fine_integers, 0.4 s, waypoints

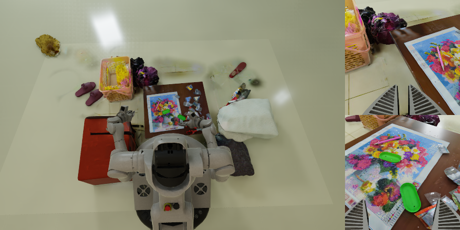R 500 -122 67, 52 47 -72, 67 -74 0, 119. L 553 312 133, 66 -23 -72, -32 -95 1, 17. Camera -189 -2 1484, 46 -1 -89, -4 -100 0
49964,-12213,6674,-25066,-9633,-10161,11901,55317,31156,13274,27650,-4489,11161,1695

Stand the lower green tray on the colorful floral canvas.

52384,-12966,4996,-24558,-11866,-8547,11901,55313,31178,13286,27657,-4431,11154,1814
